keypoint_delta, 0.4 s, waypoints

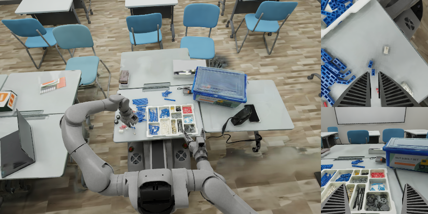R 188 1112 502, -7 37 93, 100 3 7, 119. L -260 1235 605, 1 100 -1, -60 0 -80, 17. Camera 1271, -2 85 53, 100 3 0

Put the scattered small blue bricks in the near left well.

L497514501496501497501501505
